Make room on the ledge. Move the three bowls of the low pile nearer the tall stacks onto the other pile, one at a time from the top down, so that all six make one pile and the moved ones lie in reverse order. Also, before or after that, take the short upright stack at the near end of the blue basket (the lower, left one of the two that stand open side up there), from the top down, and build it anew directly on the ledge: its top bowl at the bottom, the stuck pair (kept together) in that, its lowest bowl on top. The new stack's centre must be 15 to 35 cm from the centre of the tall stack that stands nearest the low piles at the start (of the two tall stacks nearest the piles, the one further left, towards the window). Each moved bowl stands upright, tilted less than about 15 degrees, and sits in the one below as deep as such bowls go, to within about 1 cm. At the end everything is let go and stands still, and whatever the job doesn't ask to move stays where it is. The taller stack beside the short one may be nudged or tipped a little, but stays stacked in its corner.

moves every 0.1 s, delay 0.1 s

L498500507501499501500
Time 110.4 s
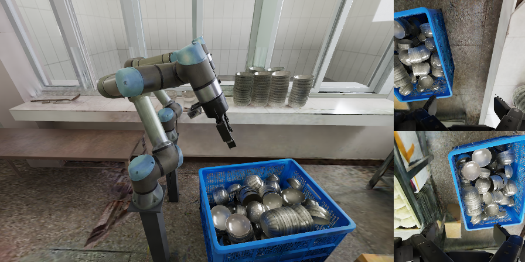C531 R533583373546589498506499600087 L538584543546589499502500600088

L491501526505495505500
L479500553509490511500
L464499575513486516500
L449496587514484520500
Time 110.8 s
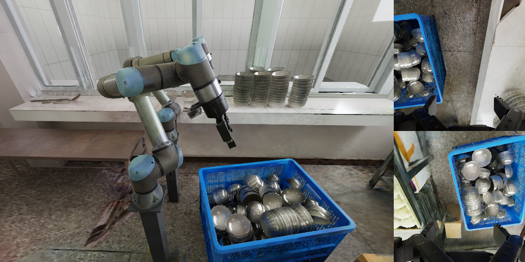C531 R533583373546589498506499600087 L529584562532594514491488599088

L435492588514483523500
L427488581511483524500
L427486566509485522500
L437487549506489518500
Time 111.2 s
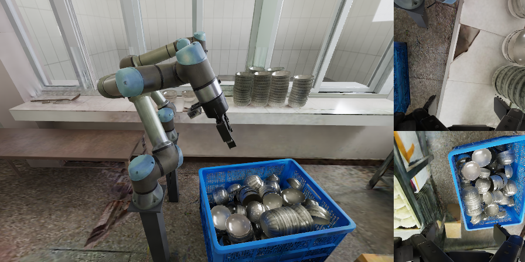C531 R533583373546589498506499600087 L504580590500595531477470593088

L458490529504493512500
L480495513501497506500
L495499503
hold
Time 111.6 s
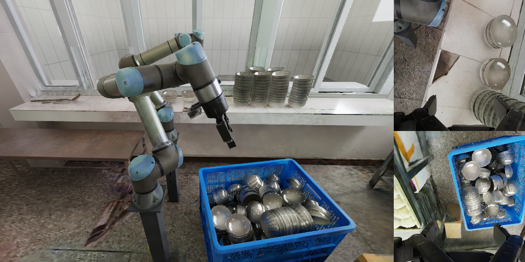C531 R533583373546589498506499600087 L496579595491594532476467591088

hold
hold
L501502501499497499500
L501507505498490497500
L500515512496478493500
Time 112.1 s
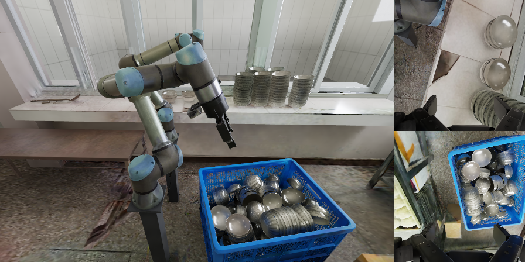C531 R533583373546589498506499600087 L496580596491595530469469590088

L498523520494467490500
L496530528493457488500
L493535535492450486500
L489539542491444485500
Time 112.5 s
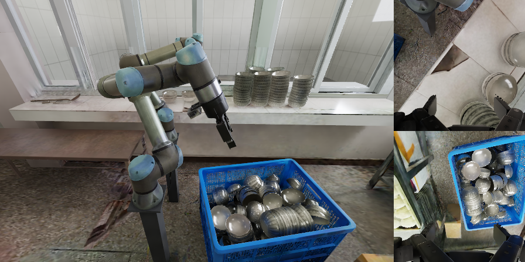C531 R533583373546589498506499600087 L494591606494598517423484562088

L482540548491440483500
L475541553491439483500
L468540554492439483500
L462538553491442484500
